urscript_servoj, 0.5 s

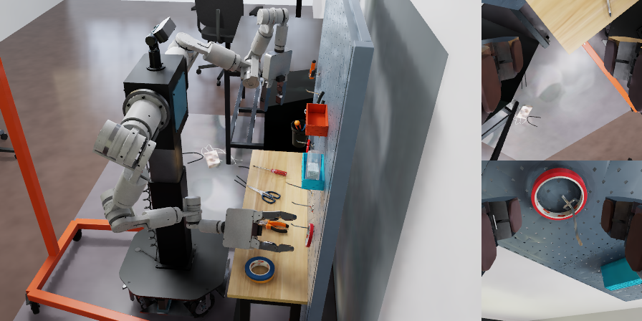R joints -118 101 -131 87 37 71 -17, 549 -357 179, 89 -33 30, 1 69 72, 101. L joints -150 -74 113 -106 -70 149 -23, 437 440 285, -8 -1 -100, -66 -75 6, 102. Camera 490 -1623 1359, -8 82 -56, 99 10 0
servoj([-2.0569, 1.7585, -2.2783, 1.5176, 0.6496, 1.2451, -0.2993]) # right
rq_move(0) # right
servoj([-2.6103, -1.2837, 1.9698, -1.8579, -1.2208, 2.6083, -0.4035]) # left
rq_move(0) # left

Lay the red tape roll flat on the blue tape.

servoj([-1.9934, 1.7248, -2.2371, 1.6444, 0.7951, 1.0884, -0.4065]) # right
